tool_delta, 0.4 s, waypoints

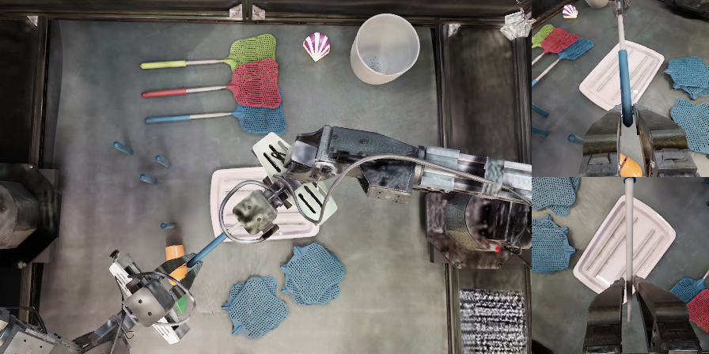R 46 689 40, -22 96 -18, -64 0 77, 7. L -95 697 -76, 65 55 52, 62 0 -78, 11. Camera 854, 4 99 10, 100 -4 0

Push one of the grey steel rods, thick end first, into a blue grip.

R502499500500500500493 L510501498500481498489
